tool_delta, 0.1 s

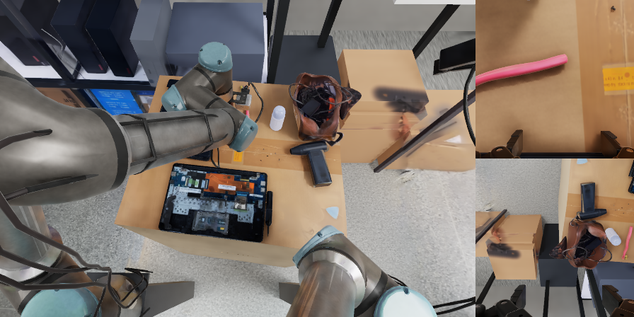R 359 324 301, 2 86 50, -100 1 2, 88. L -51 764 456, 0 100 -1, -18 -1 -98, 88. Camera 769, 0 91 41, 100 0 0

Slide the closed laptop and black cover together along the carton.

L490501499500500500499
